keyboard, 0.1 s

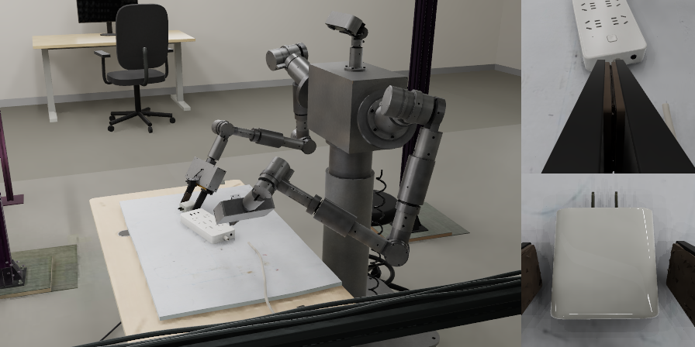R -248 831 1953, -43 83 -34, -61 0 79, 68. L -84 736 1612, -31 62 72, 92 0 40, 0. Camera 851, 0 34 94, 100 0 0

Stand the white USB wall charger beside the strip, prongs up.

R> r1 s1 i2 l3
